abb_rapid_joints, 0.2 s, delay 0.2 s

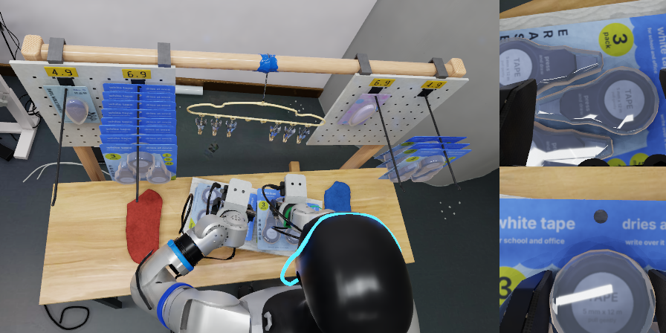R joints -29 -8 15 -6 69 62 -63, 287 -71 73, 54 -2 -84, -3 -100 0, 47. L joints -34 38 -38 -21 -85 44 63, 274 64 103, 63 -14 -77, -22 -98 0, 64. Camera -5 194 939, 41 -19 -89, -4 -98 19
T_ROB_R: MoveAbsJ [-29.0,-8.0,15.2,-6.3,68.8,61.9,-62.7], vmax, fine, tool0;
T_ROB_R: g_MoveTo 46.9;
T_ROB_L: MoveAbsJ [-33.5,37.8,-37.8,-21.4,-85.4,44.3,63.0], vmax, fine, tool0;
T_ROB_L: g_MoveTo 63.6;

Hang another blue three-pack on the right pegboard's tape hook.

T_ROB_R: MoveAbsJ [-26.0,-8.4,16.3,-15.7,67.7,61.9,-66.1], vmax, fine, tool0;
T_ROB_R: g_MoveTo 27.5;
